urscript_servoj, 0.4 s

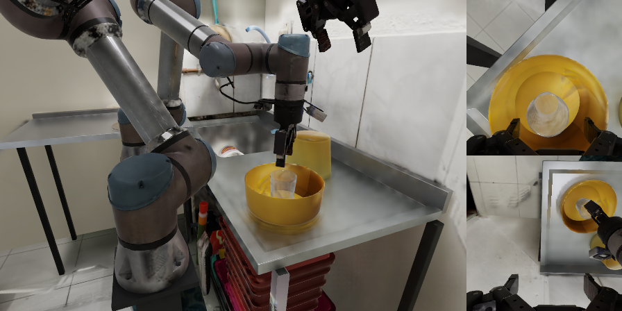R joints 45 -127 110 -95 -69 -42, 376 -347 438, 50 0 -86, -2 100 -1, 88. L joints 27 -72 97 -115 -90 -18, 380 -175 149, 0 0 -100, 71 71 0, 88. Camera 8 -755 442, 33 87 -38, 94 -35 0
servoj([0.7802, -2.2179, 1.9182, -1.6509, -1.2079, -0.7347]) # right
rq_move(0) # right
servoj([0.4642, -1.2571, 1.6964, -2.0008, -1.5663, -0.3169]) # left
rq_move(0) # left

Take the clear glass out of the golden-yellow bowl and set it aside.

servoj([0.4525, -1.2456, 1.6946, -2.0108, -1.5666, -0.3215]) # left
